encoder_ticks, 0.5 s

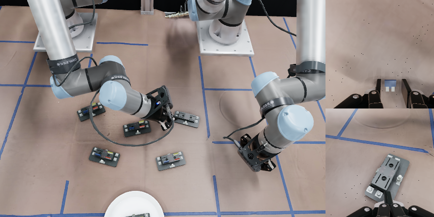R joints 108 -54 109 -151 -48 -82, 464 110 20, -15 67 -73, 98 21 0, 0. L joints -79 -121 -101 -48 90 68, 621 365 14, -1 0 -100, -84 -54 1, 32. Camera 871 14 798, -50 6 -86, 2 100 6
3280,1429,3292,327,1502,1114,0,1152,673,896,1504,3075,2827,32

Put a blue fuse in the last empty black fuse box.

3280,1429,3292,327,1502,1114,0,1160,636,1016,1300,3054,3087,32
